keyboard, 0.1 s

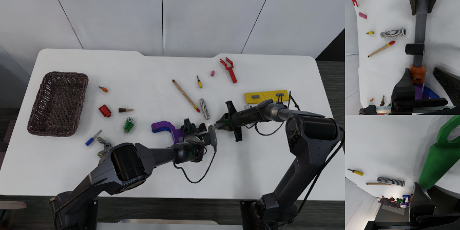R 230 876 351, -55 83 9, 22 24 -95, 22. L 96 874 301, 3 85 52, 25 50 -83, 64. Camera 903, 2 91 41, 100 -3 0

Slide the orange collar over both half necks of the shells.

R> x22 L> x1
